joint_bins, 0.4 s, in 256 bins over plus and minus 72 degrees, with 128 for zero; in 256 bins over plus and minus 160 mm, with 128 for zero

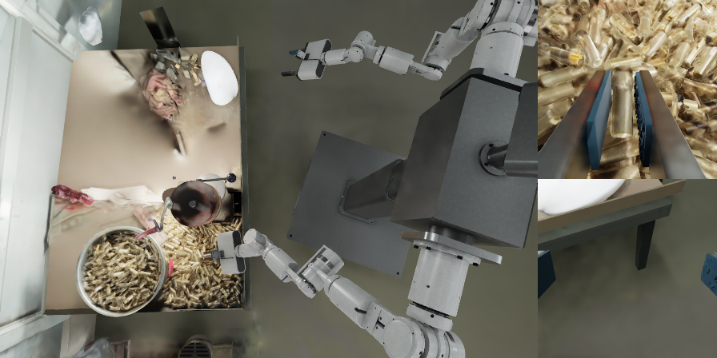R joints -98 77 98 -86 28 32 -16, 526 -414 160, 76 1 -65, 0 -100 -2, 94. L joints -116 -98 116 -16 -101 -38 58, 581 458 66, 70 38 -61, 48 -88 0, 14. Torso joints 128. Base. Camera 374 277 1466, 5 -15 -99, -94 -33 0

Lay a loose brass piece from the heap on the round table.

128 128 127 131 129 126 127 255 143 133 131 97 115 124 150 0 133 128 128 128
